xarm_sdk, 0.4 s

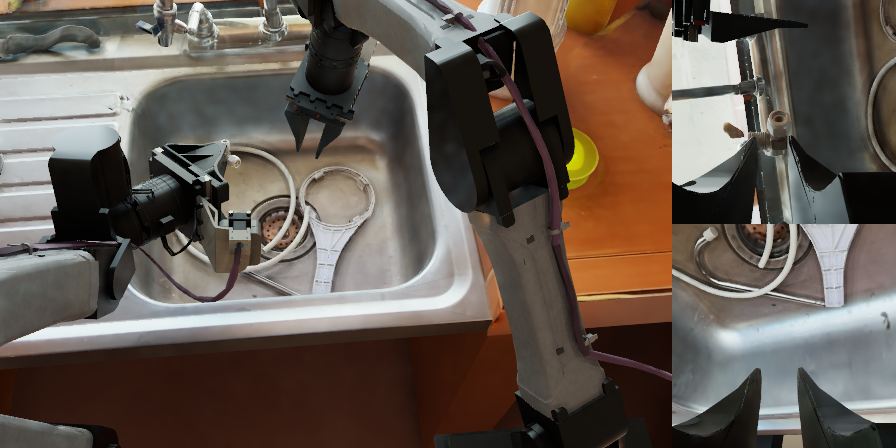R 401 -8 14, 6 13 -99, -40 -90 -14, 22. L 348 98 66, 58 -74 -34, -37 13 -92, 18. Camera -117 4 701, 50 -4 -87, -8 -100 0
right.set_servo_cartesian([400.9, -7.7, 13.7, -171.8, -0.3, -24.2])
right.set_gripper_position(217)
left.set_servo_cartesian([348.3, 98.2, 65.8, -110.3, -11.6, -137.3])
left.set_gripper_position(179)

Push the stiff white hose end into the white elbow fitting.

right.set_servo_cartesian([414.4, -8.4, -59.6, -177.8, -8.9, -18.7])
right.set_gripper_position(205)
left.set_servo_cartesian([353.6, 106.0, 61.7, -111.7, -8.9, -136.1])
left.set_gripper_position(0)
